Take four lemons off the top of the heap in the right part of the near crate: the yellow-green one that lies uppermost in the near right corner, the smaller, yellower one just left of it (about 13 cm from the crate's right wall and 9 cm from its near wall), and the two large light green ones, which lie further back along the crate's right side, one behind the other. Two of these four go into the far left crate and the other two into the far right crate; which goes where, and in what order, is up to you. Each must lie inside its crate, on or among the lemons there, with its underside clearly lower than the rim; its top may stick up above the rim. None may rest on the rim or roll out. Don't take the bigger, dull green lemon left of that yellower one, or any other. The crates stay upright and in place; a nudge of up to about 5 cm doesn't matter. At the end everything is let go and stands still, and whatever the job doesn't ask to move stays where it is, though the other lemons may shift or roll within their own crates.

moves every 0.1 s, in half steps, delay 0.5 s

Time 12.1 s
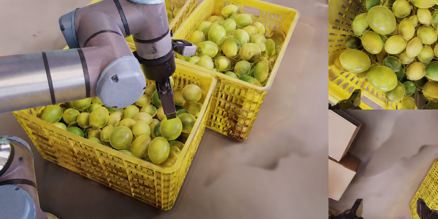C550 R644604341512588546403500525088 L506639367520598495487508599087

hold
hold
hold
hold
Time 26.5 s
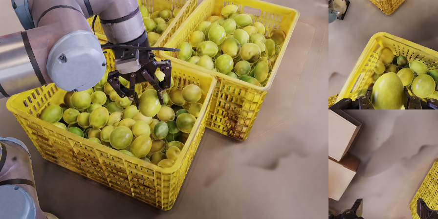C550 R644604341512588546403500525088 L493624361522597486403522495050

L424514712507524521490
L424514712505526522490
L425516714505526522490
L425516714504526520490
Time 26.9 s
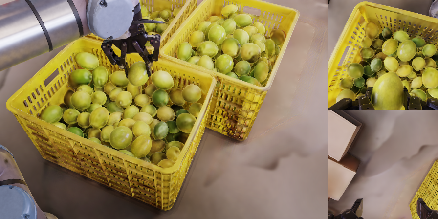C550 R644604341512588546403500525088 L485623386514598488401515505050

L425516714502524520490
L425516714502524520490
L425516714502524520490
L426516712502524520490
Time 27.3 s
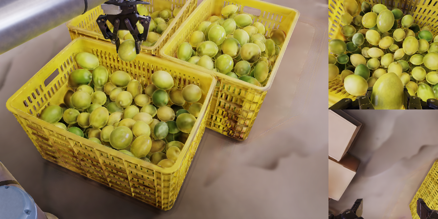C550 R644604341512588546403500525088 L476625414503599490402505517050

L426516712501524521490
L430514698500524519490
L436514683500522519490
L448512648501518515490
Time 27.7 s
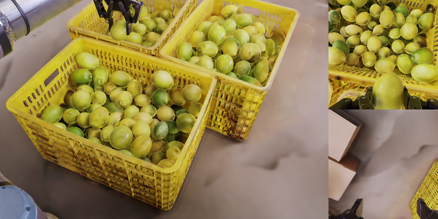C550 R644604341512588546403500525088 L468626437495600491403498526050

L458512617500514513490
L471510577501508508490
L482506548499506504490
L490504527
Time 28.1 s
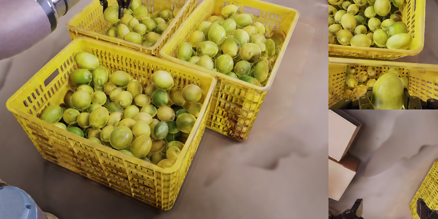C550 R644604341512588546403500525088 L460628462486599493407490535050

L494504515
L498504507
L499504504
hold
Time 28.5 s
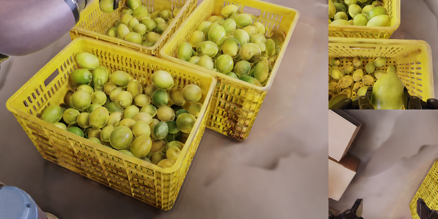C550 R644604341512588546403500525088 L454629477481598494410485541050

hold
hold
hold
hold
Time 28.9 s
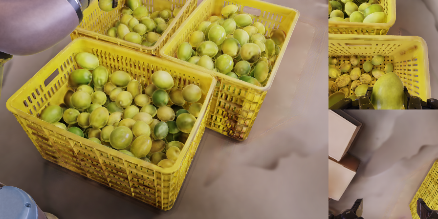C550 R644604341512588546403500525088 L453629479480598494411484542050

hold
L499518498
L499536498
L500578500500498500490
L500612500
L499644503499496498490
L498666501
L498676501499496496490
L498684501
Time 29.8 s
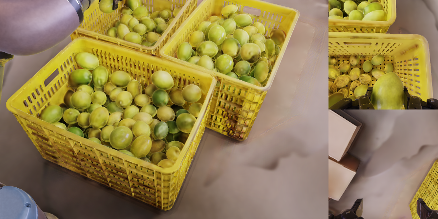C550 R644604341512588546403500525088 L453632479480598494411484542050

L498684501497498497490
L497682499
L497656499
L495632497
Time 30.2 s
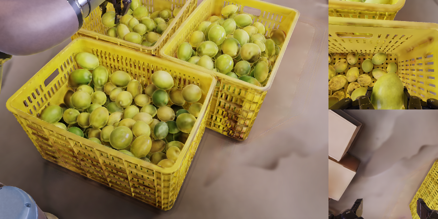C550 R644604341512588546403500525088 L453648480480598493410485541050

L495600497
L495578497
L497552497499498498523
L497534499499498498523
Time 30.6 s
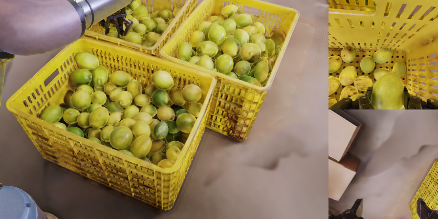C550 R644604341512588546403500525088 L453669480481598492410486540050

L499520498499500498523
L499512498500500500523
L500506500500500500517
L500504500
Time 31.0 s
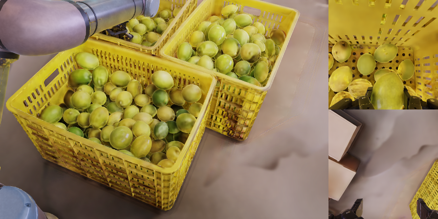C550 R644604341512588546403500525088 L453683480482598492409486540050

hold
hold
hold
L503482501
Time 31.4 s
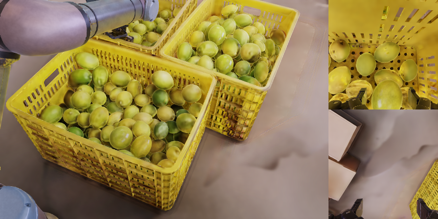C550 R644604341512588546403500525088 L452686479482598492409487540071

L505464503
L512426504
L517390507
L515344508
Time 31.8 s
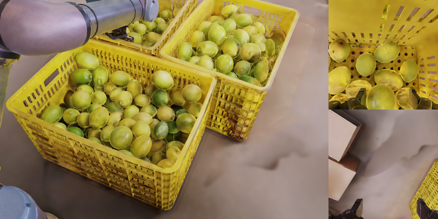C550 R644604341512588546403500525088 L452686479482598492409487540072

L513312506
L508288504
L504276501
L508276485500496500506
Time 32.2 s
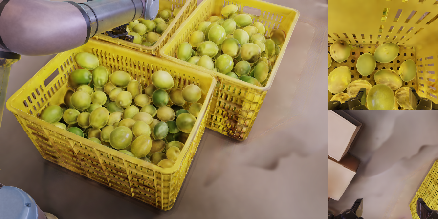C550 R644604341512588546403500525088 L453683480482598491409487540072

L511280469500494500506
L523314423501484502506
L535344383499474503506
L547392343499464504500
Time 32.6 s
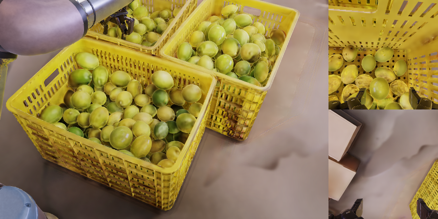C550 R644604341512588546403500525088 L454663481482598491409487540072

L555430316497458505500
L562460297498454507500
L562478286498452507500
L565488281499450509500
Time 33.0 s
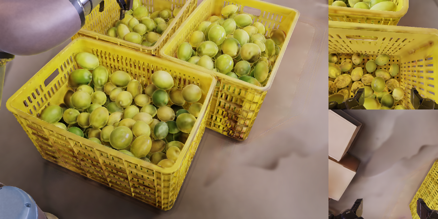C550 R644604341512588546403500525088 L456639477482598490408486537077

L564492279499450509500
L564494279499450509500
L564496279497450511500
L564496279497450511500
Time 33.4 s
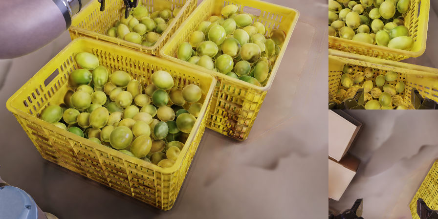C550 R644604341512588546403500525088 L462629457481597487404485522078

L564496279497450511500
L564496279498450513500
L564496279498450513500
L564498279499450515500
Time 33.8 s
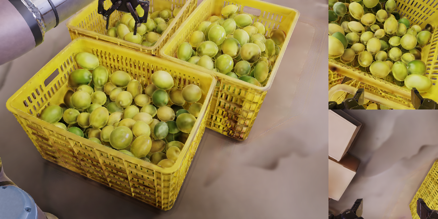C550 R644604341512588546403500525088 L470628431481596482402481502078

L564500279499450515500
L558522285499452515500
L553544291498456513500
L539578329499464511500
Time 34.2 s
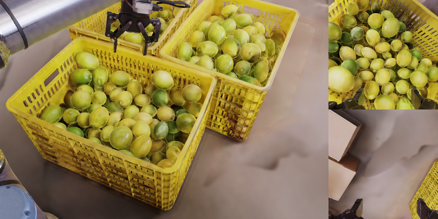C550 R644604341512588546403500525088 L479628405480595477405476482078

L525604363499474509500
L512604408499482504500
L503594440499490503500
L499566465
